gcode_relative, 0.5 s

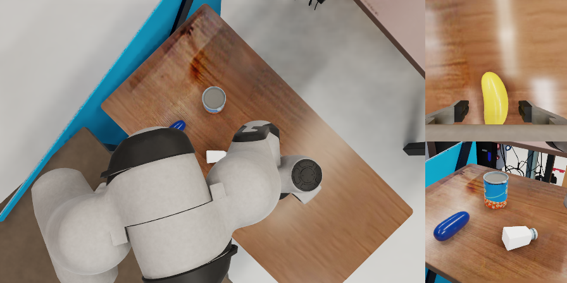R 417 -238 29, 0 0 -100, 1 -100 0, 70. Camera 295 -78 1015, 3 4 -100, 74 -68 0

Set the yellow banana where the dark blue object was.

G91 G1 X-0.4 Y0.0 Z0.3 A0.0 B-0.2 C0.0 S51.4
